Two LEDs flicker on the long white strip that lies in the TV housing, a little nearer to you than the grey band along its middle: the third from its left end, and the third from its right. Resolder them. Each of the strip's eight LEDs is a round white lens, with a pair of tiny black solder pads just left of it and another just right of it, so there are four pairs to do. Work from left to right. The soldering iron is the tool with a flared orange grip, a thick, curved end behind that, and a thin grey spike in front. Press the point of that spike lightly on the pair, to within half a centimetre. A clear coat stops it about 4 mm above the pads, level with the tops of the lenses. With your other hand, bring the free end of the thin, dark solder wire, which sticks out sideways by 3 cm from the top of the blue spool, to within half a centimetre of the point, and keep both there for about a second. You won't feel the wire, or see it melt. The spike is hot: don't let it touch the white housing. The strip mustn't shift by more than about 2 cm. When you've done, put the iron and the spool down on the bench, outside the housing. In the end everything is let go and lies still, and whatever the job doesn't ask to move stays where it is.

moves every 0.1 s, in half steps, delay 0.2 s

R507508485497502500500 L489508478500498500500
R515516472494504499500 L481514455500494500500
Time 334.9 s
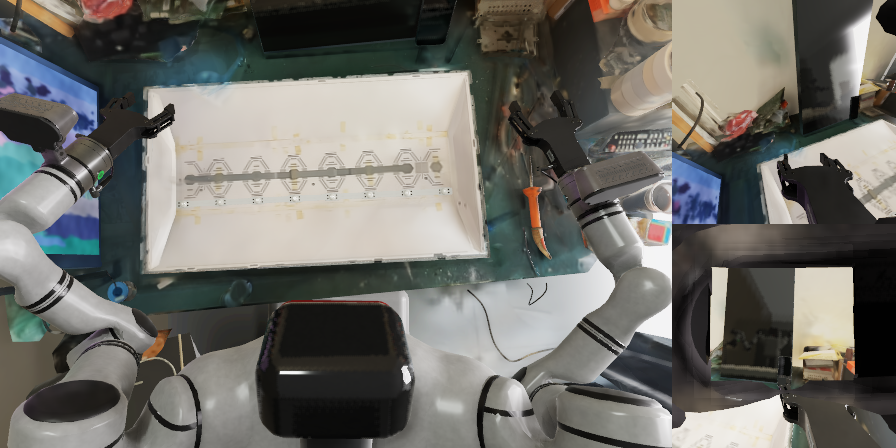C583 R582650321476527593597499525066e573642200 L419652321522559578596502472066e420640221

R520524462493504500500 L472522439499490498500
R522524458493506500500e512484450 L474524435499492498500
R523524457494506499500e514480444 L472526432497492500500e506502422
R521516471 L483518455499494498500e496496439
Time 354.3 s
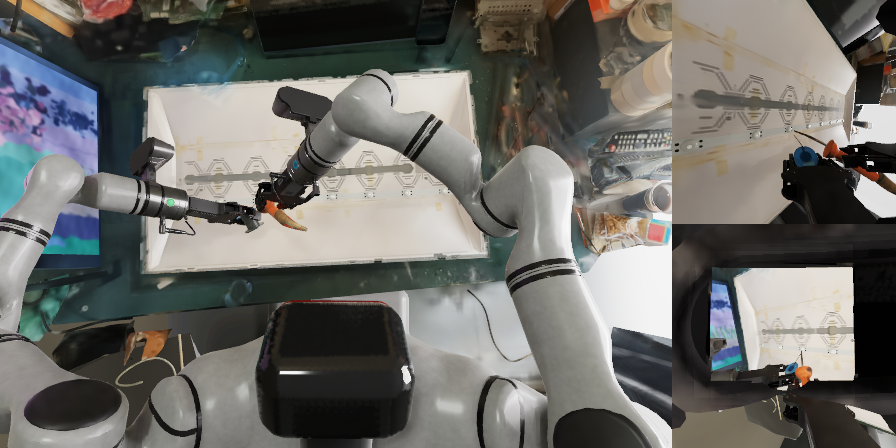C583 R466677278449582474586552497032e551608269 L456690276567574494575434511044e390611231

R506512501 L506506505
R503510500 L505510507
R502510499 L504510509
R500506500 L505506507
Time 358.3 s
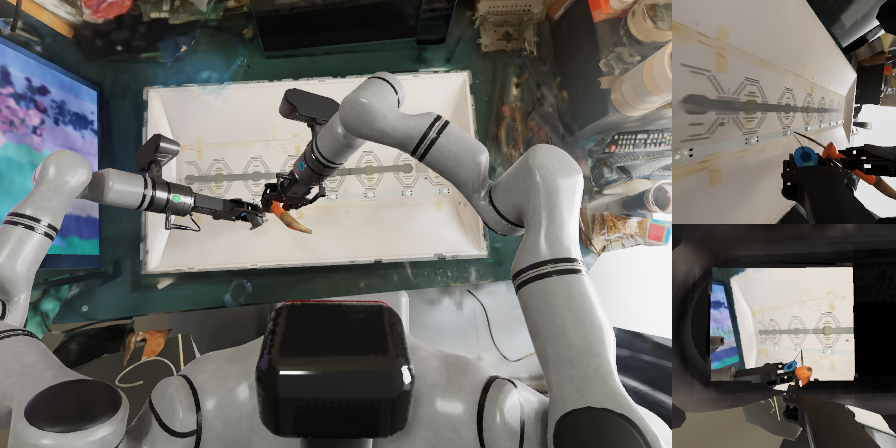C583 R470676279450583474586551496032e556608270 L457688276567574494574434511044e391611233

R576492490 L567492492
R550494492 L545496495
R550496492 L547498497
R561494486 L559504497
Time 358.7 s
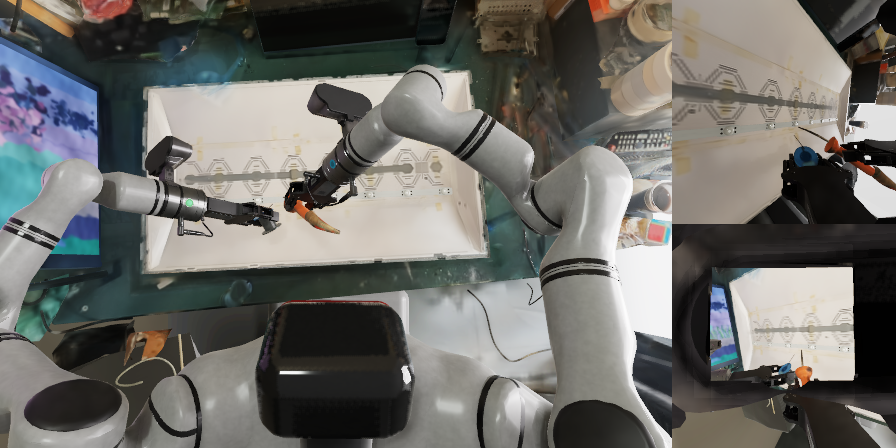C583 R482673278450583475586551496032e568607269 L467684274567574494574434511044e390610232

R577496488 L577500495e525526522
R552496490 L552500498e520522515
R552496490 L554500496
R560492487 L562502498
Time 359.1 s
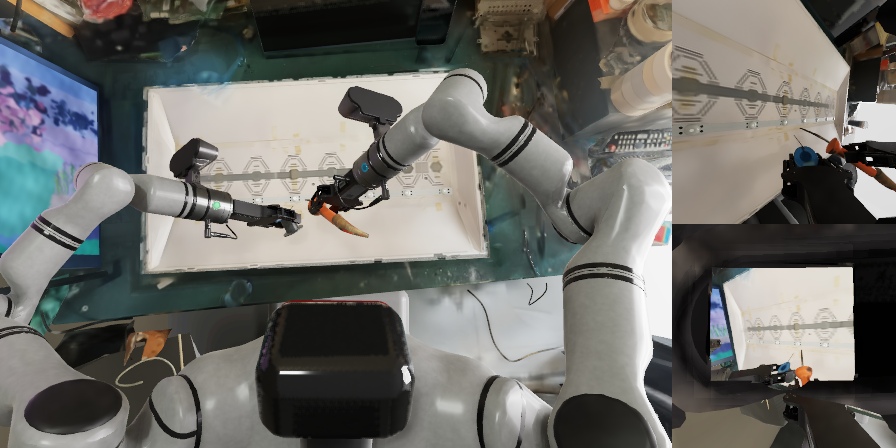C583 R494673277450583475586551496032e578608266 L479685273567574493574434511044e393613235

R577496488 L579498494
R552496490 L552498498
R550498492 L553500499
R552496490e533508474 L556506500
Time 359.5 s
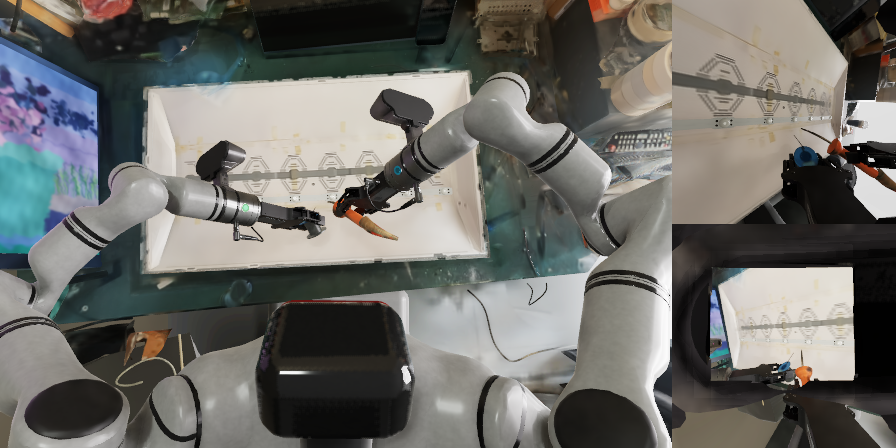C583 R506673275450583475586551496032e587608261 L490685272567574494574434511044e397616239

R557500491e532508473 L562500498
R546502489 L549502500
R532500490 L536502499e525518512
R523502494 L528506502e522518507
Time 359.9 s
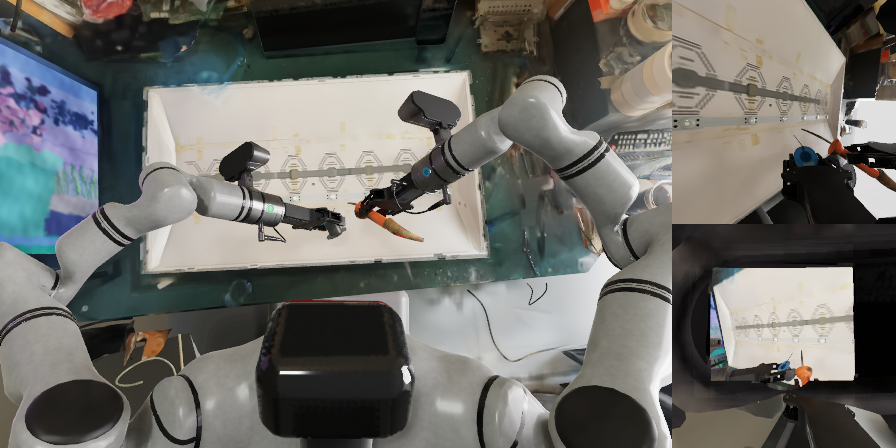C583 R516673275450583475586551496032e593608257 L500686272566575494575434512044e402619243

R518502497 L524508503
R516504499 L520508503
R513502498 L517506503
R512502496 L515506504
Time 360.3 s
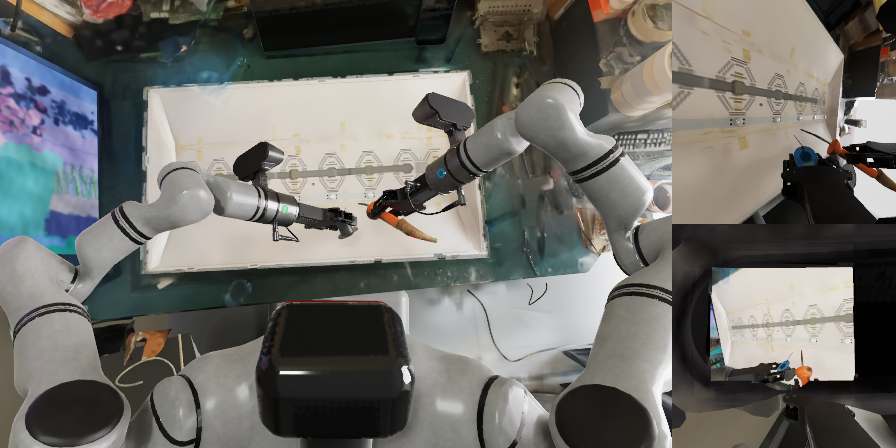C583 R521674275450583475586551496032e595608255 L504687272567574494575434511044e406621245

R510500498 L515506504
R510502498 L515506504
R509500499 L515506504
R504498495 L510504500
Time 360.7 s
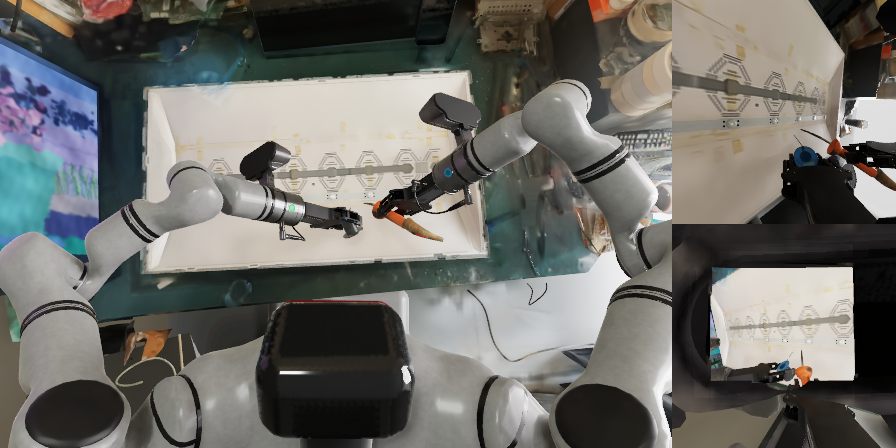C583 R523675275450583475586551496032e596608254 L507688273567574494575434511044e408622246

R499496496 L506502501
R498496494
R498496494
R498496494
